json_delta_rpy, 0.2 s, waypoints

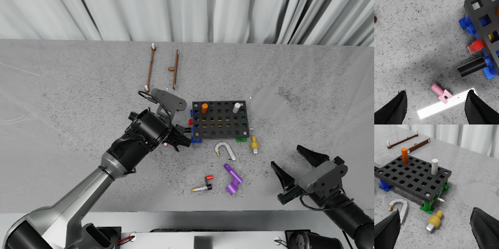R 207 -195 160, 81 45 -38, 52 -84 10, 69. L 307 117 104, 45 -6 -89, -38 -92 -13, 59. Camera 61 52 740, 37 0 -93, 2 -100 0

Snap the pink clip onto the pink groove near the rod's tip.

{"right": {"position": {"x": 0.0, "y": 0.4, "z": 0.0}, "rotation": {"roll": 0.1, "pitch": 0.2, "yaw": 0.0}}, "left": {"position": {"x": -11.4, "y": 0.0, "z": -19.5}, "rotation": {"roll": -3.5, "pitch": 3.6, "yaw": 19.4}}}
